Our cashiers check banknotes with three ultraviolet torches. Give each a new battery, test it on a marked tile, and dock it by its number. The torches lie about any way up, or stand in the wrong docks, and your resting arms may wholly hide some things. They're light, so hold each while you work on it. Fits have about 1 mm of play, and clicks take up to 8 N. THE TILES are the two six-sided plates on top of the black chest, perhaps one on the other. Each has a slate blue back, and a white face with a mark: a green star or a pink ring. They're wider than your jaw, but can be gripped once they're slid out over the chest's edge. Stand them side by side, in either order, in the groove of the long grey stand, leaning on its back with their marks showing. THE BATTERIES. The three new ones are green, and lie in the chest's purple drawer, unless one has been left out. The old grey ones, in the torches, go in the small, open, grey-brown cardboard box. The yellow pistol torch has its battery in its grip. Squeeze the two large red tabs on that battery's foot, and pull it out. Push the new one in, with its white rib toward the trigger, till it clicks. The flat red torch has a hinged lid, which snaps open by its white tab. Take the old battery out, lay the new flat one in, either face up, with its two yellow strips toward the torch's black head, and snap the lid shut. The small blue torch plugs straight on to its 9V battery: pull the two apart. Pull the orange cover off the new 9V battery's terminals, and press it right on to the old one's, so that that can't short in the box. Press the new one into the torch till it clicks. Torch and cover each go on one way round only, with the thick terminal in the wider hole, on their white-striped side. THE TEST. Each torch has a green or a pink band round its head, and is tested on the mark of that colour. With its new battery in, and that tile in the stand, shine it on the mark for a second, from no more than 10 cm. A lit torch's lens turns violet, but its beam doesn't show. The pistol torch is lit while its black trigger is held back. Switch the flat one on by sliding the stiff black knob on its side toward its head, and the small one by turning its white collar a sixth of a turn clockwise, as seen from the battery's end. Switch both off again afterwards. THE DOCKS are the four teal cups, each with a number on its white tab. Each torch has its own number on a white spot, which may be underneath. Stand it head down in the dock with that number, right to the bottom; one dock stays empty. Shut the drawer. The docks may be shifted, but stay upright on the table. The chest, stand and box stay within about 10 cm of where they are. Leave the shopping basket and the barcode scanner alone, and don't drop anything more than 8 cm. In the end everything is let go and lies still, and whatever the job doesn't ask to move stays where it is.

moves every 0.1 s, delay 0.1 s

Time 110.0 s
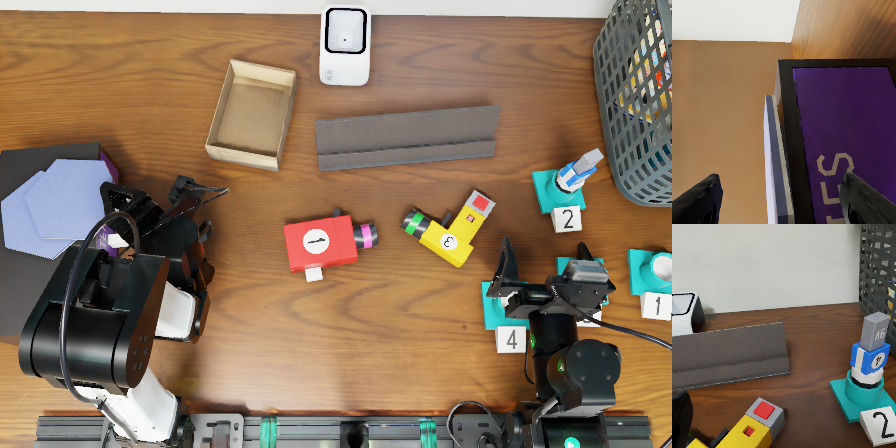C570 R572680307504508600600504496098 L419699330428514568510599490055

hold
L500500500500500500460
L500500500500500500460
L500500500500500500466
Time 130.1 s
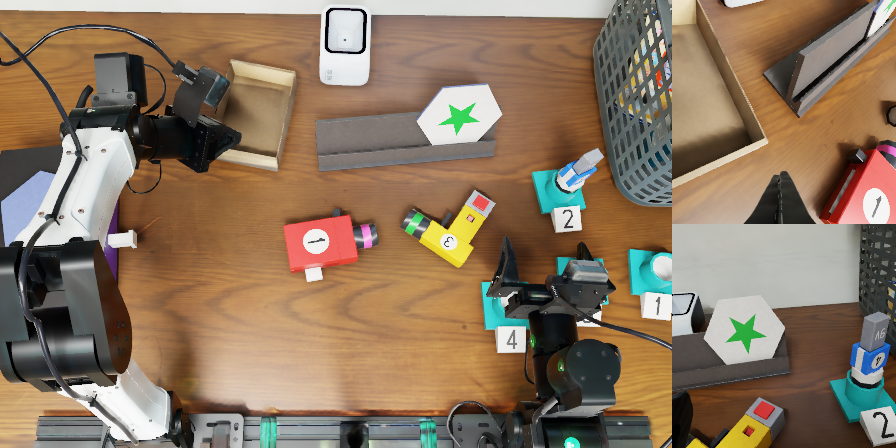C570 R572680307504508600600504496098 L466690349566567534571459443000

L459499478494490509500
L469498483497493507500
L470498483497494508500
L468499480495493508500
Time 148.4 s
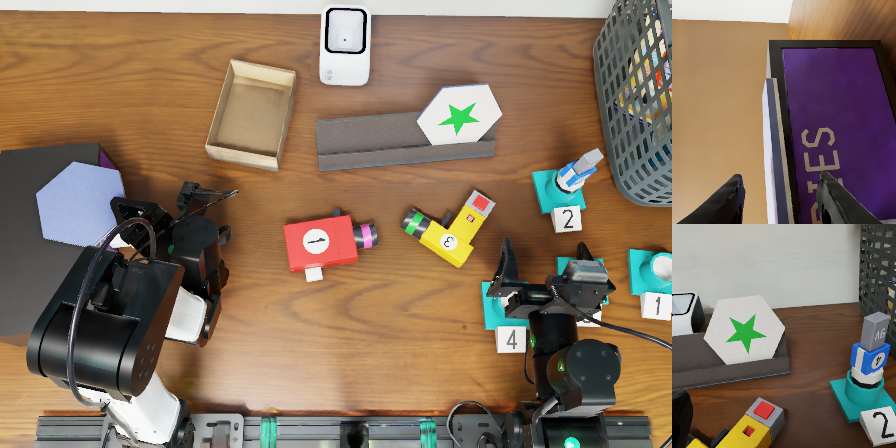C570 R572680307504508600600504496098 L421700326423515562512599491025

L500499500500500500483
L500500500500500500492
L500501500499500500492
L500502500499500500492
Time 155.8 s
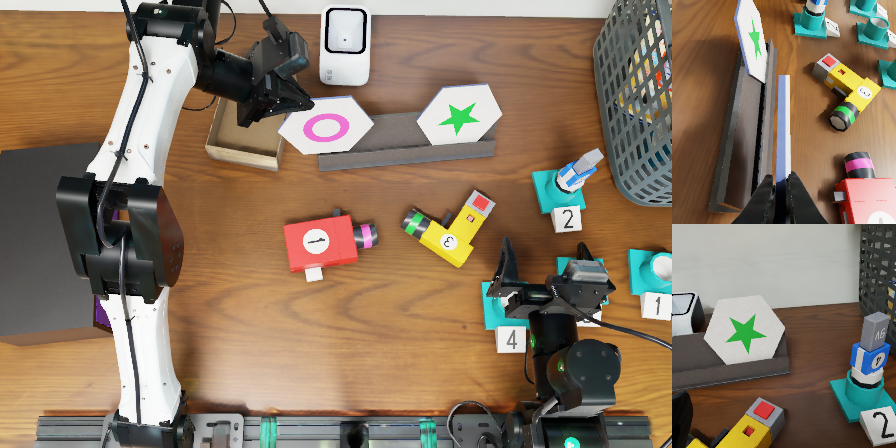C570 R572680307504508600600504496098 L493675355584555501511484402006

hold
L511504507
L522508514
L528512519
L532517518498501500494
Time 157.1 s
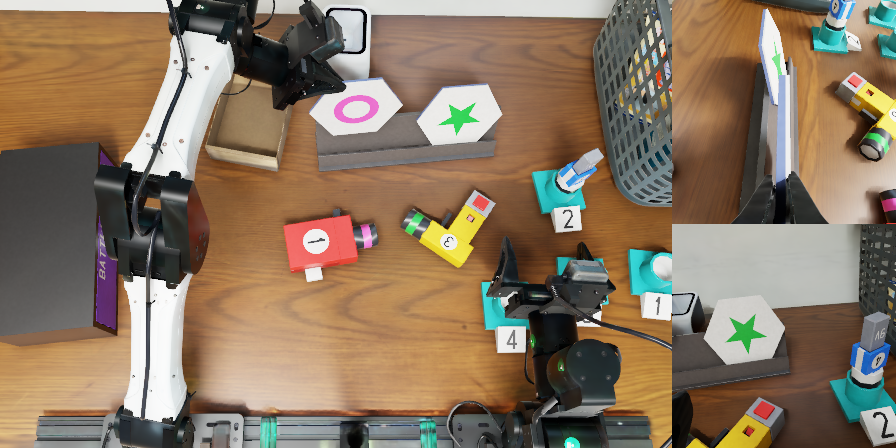C570 R572680307504508600600504496098 L505678365584554503511488401006

L505522507497501501494
L504522508
L504522507497501501494
L504520505
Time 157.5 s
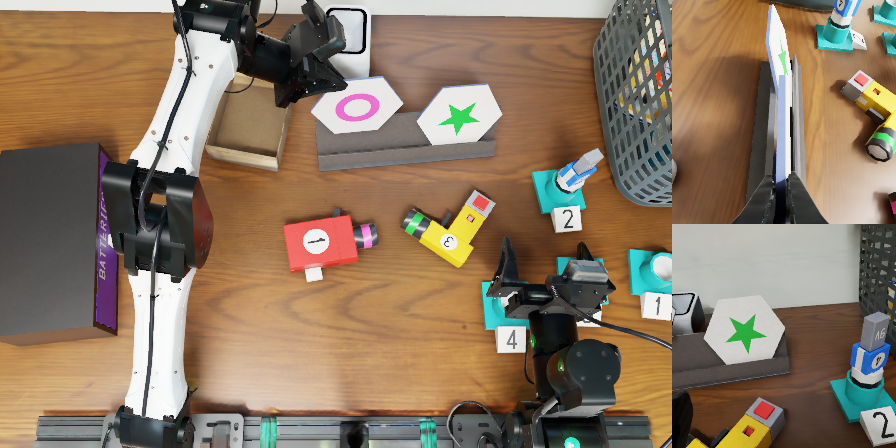C570 R572680307504508600600504496098 L505680366584554503511487401006

L503518503
L503516502
L503516502
L503516502
L503516502
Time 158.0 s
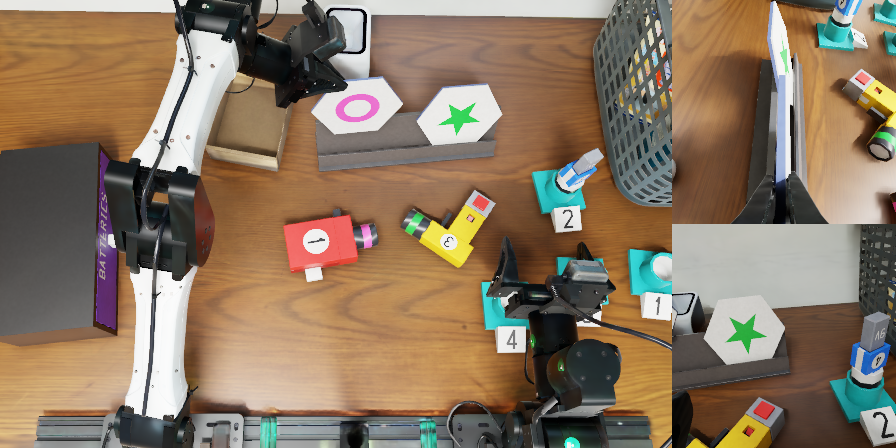C570 R572680307504508600600504496098 L505681367584554502511487402006

L503514502
L502510502
L501505502
hold
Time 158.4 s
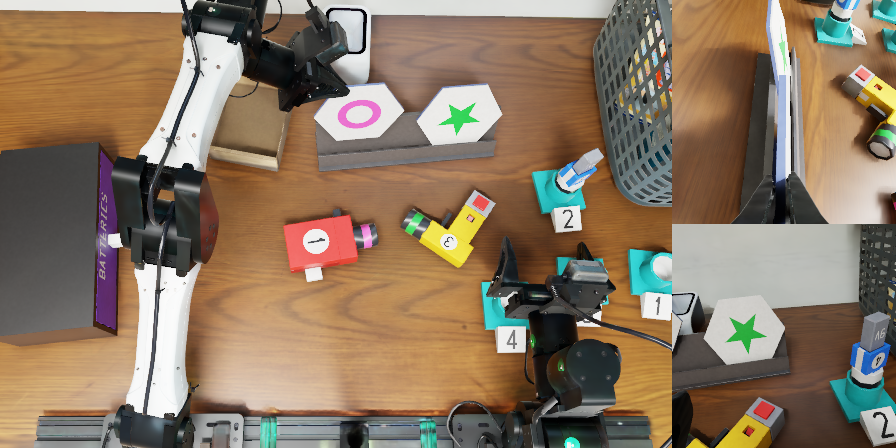C570 R572680307504508600600504496098 L506684367584554500511483402006

hold
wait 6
L500507500502500501494
L500514499
L499519496
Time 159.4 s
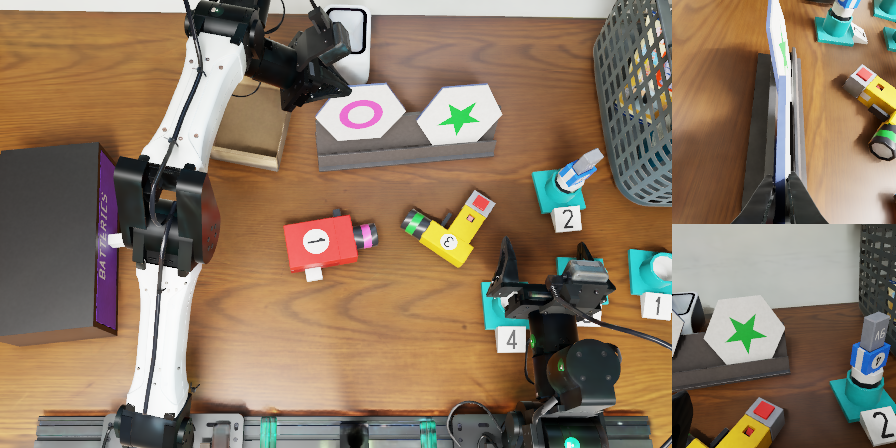C570 R572680307504508600600504496098 L507686367584554500510484402007

L496516495502499502494
L493506497504499502494
L492499497504499503494
L492497498505499503494
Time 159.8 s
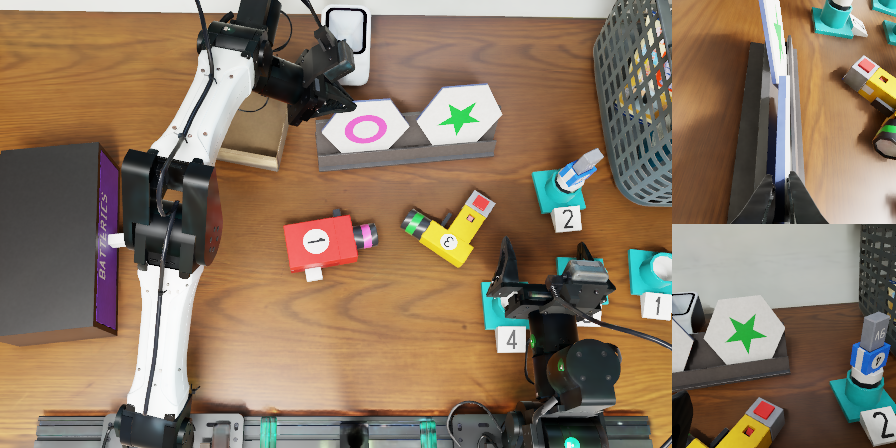C570 R572680307504508600600504496098 L509693365585552498509481402007

L492499497505499503494
L492502497504499503494
L492505496504499503494
L492507496503499503494
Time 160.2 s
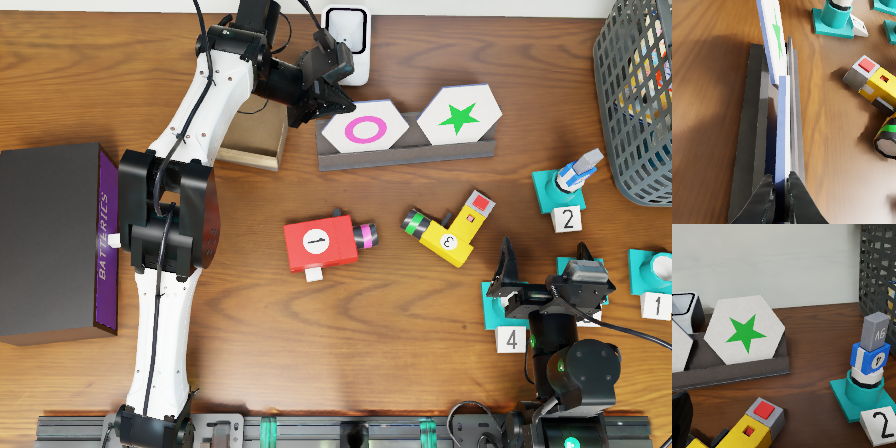C570 R572680307504508600600504496098 L509693365585552499509483402007

L493507497502499504494
L493507497501499504494
L493507497501499504494
L493507498501499504494
L493507497501499504494
L493507498501499504494
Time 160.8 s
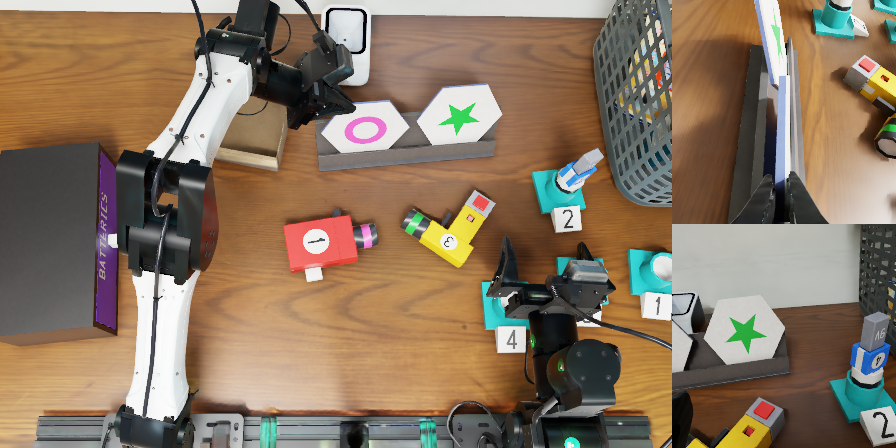C570 R572680307504508600600504496098 L509693365586552500509485402007

L493507498501499504494
L493507498501499504494
L496504500501499502494
L499500502501500501494
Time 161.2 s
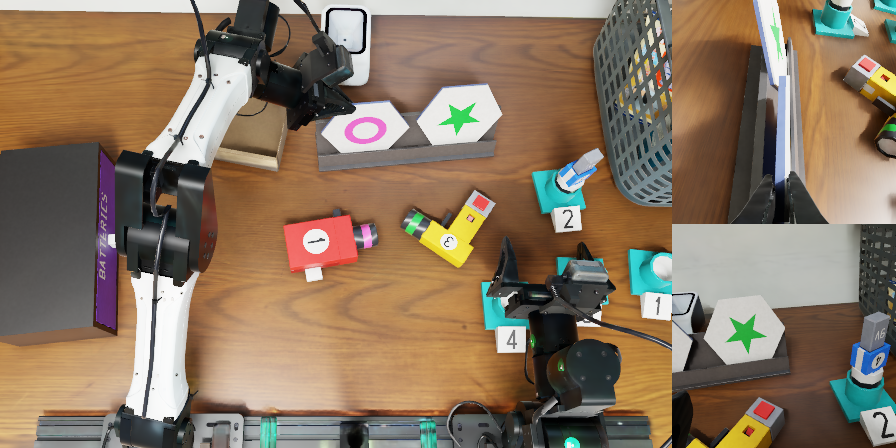C570 R572680307504508600600504496098 L509693364586552500509485402007

L499500502501500501514
L499500503501500501514
L499499502500499501510
L502496500
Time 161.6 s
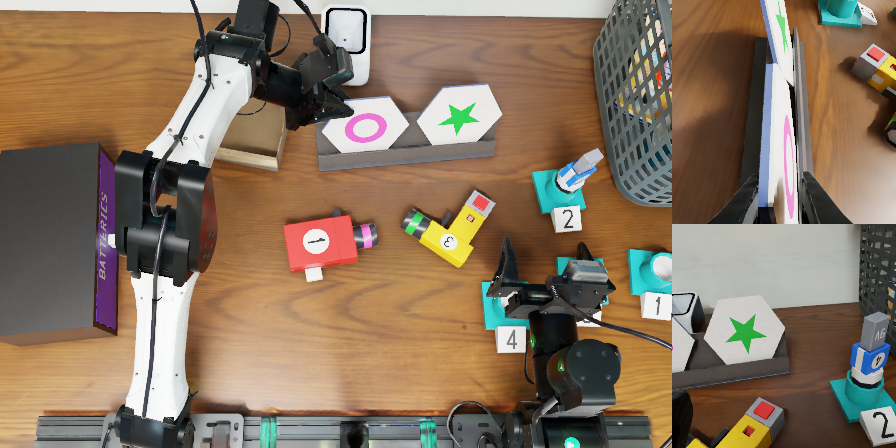C570 R572680307504508600600504496098 L508694365584555502510489401019

L502495499497500497500
L503494497496500496500
L503494497496500496500
L503495498497500496500
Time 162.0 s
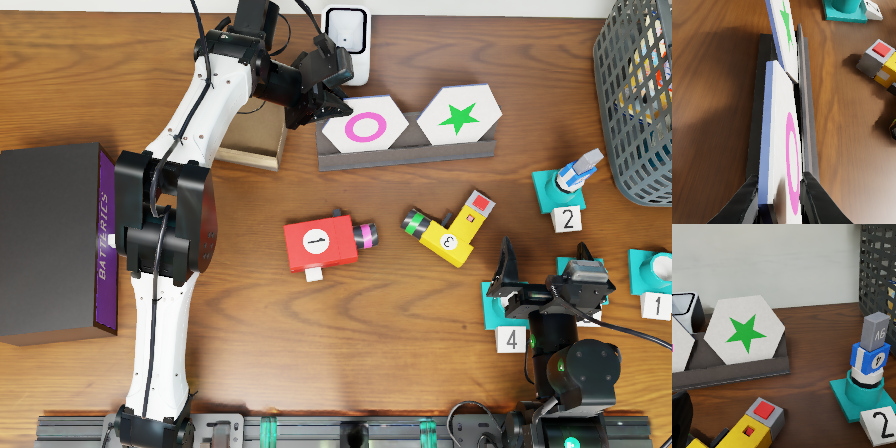C570 R572680307504508600600504496098 L508694366583556503510490401019

L502496505497500497510
L500497512498500498510
L494495514499500498505
L487495512
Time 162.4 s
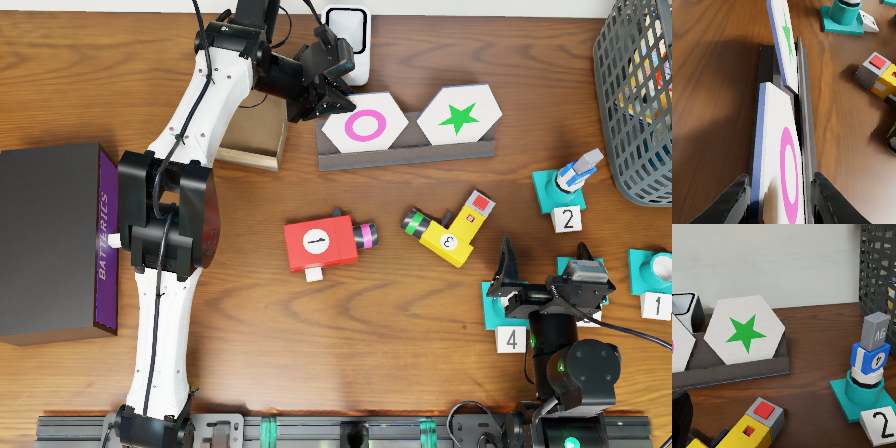C570 R572680307504508600600504496098 L508692368584554502510488401028

L478487508
L472480505502500500500
L474485491504501507540
L479495480505502513540
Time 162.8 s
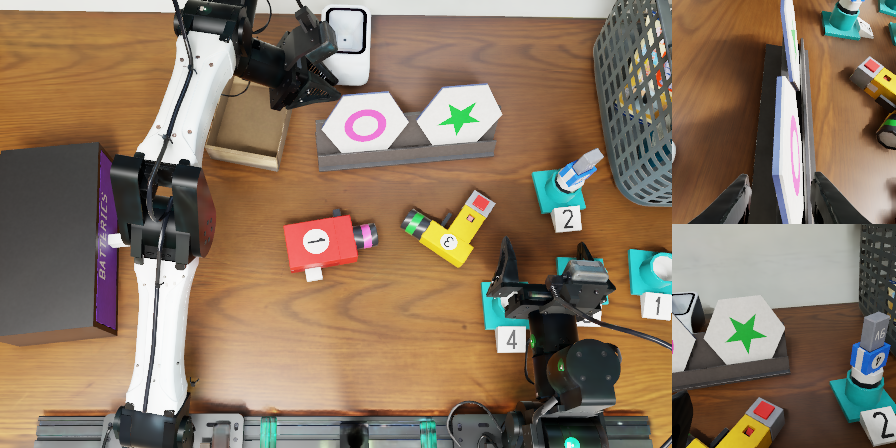C570 R572680307504508600600504496098 L501687369584554501512484402039

L487505465503502521540
L491503459504501525528
L493504458505501528515
L495509457505501529500
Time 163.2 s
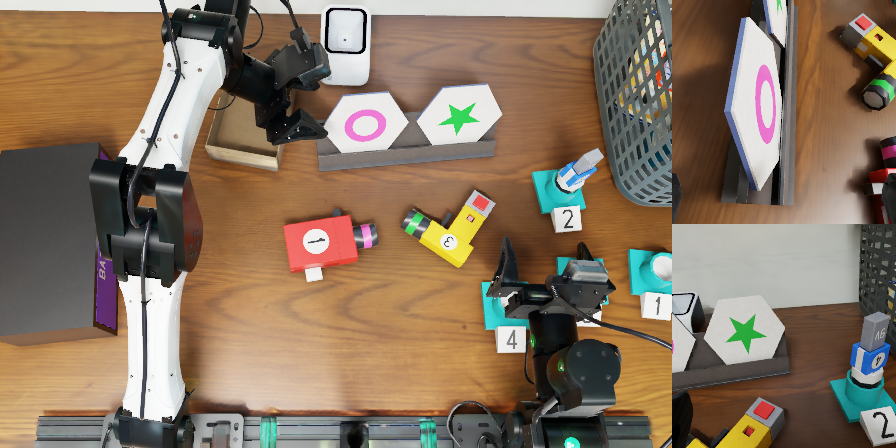C570 R572680307504508600600504496098 L497689359574567500514484402094

L492515457503500530500
L489518458502498531500
L487517459502497531500
L487515460502497531500
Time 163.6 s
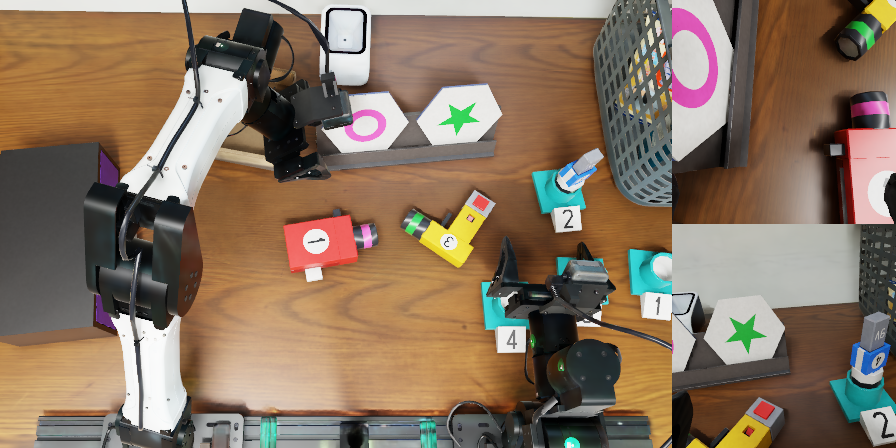C570 R572680307504508600600504496098 L497693346556583498514489402095

L486514460503497531500
L485514460503497531500
L484514463504497530500
L483511468504497527500
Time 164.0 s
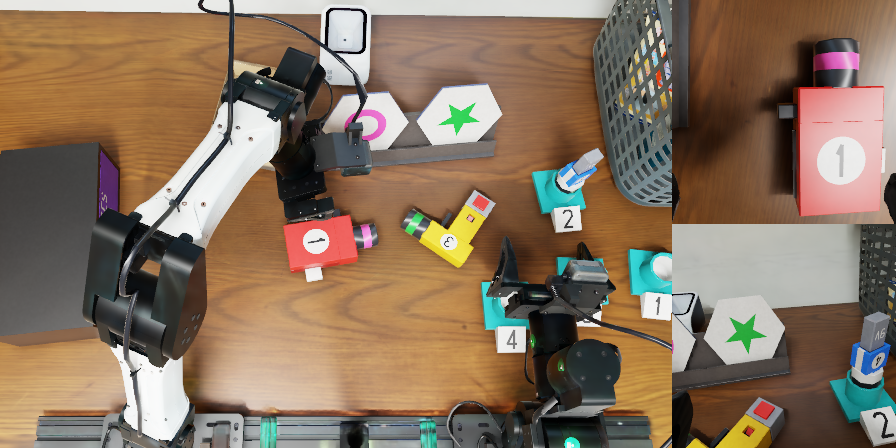C570 R572680307504508600600504496098 L497698330528596497515492402095

L483509473504496523500
L484510482504496518500
L485510487503497514500
L486511490503498511500
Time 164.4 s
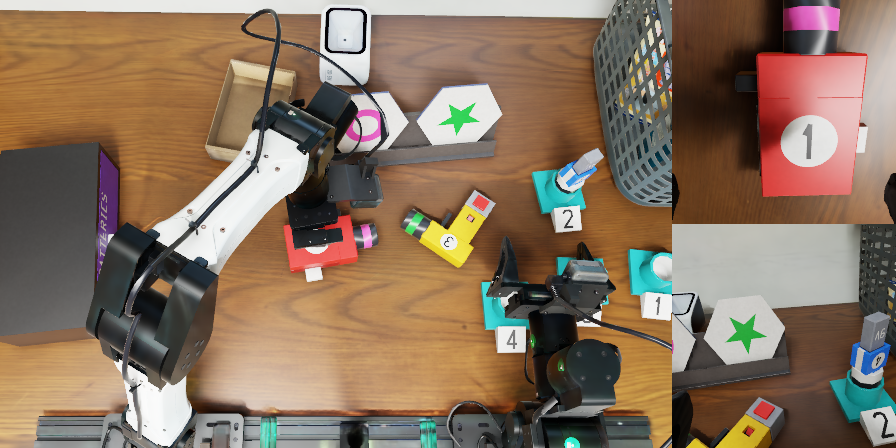C570 R572680307504508600600504496098 L495703323509600498518496402095

L489509492503499509500
L491508493503499507500
L493507494503499506500
L492508493503500506500
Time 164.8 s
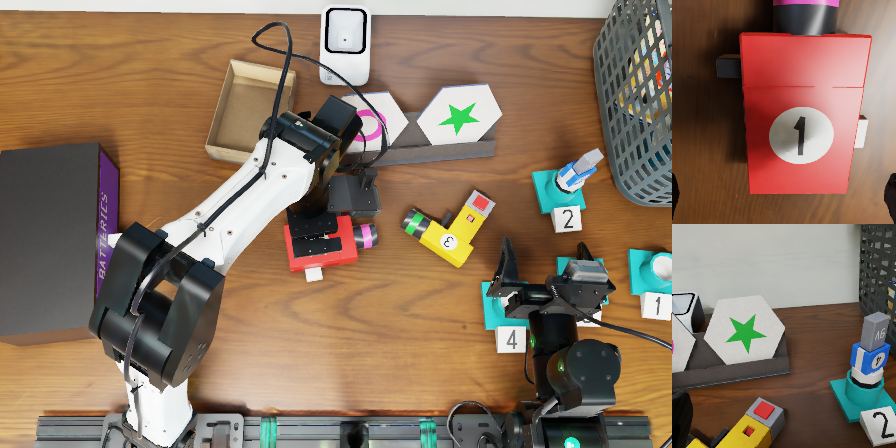C570 R572680307504508600600504496098 L494706321504600497519497402095

L493508493503500506500
L493506494503500506500
L493503495503500505500
L493501497503500505500
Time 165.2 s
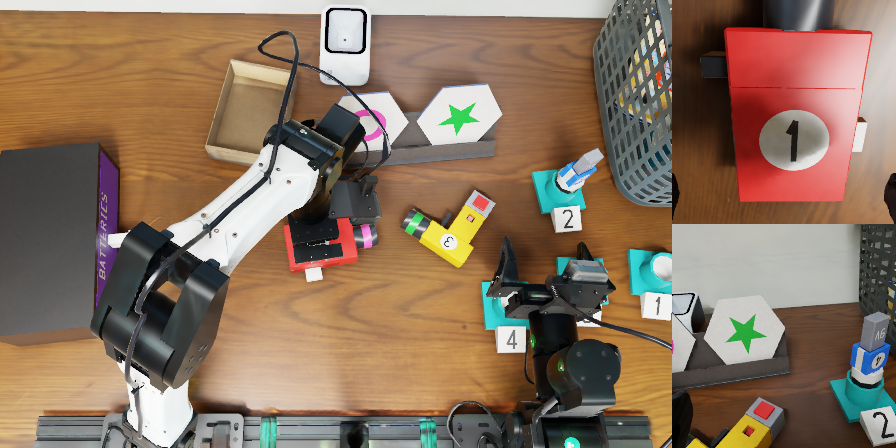C570 R572680307504508600600504496098 L494708319502600498519497402095

L493501497503500504500
L493500497503500504500
L494500497502501504500
L495498498502501503500
